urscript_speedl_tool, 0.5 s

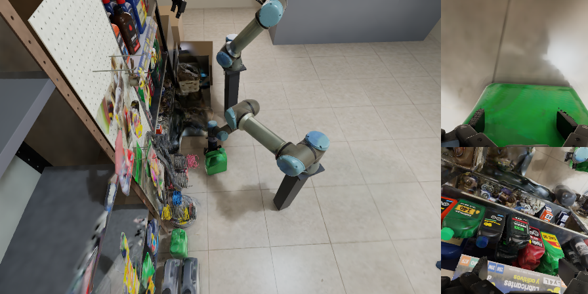R -273 690 1445, -45 87 -20, 41 0 -91, 88. L -62 1622 1026, 0 93 -38, 95 12 28, 87. Camera 1128, 0 82 57, 100 0 0

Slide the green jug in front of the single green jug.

speedl(in_tool([0.000, 0.000, 0.000, 0.00, 0.00, 0.00]), a=5) # right
rq_move(0) # right
speedl(in_tool([-0.067, -0.006, 0.028, -0.06, -0.01, -0.07]), a=5) # left
rq_move(0) # left
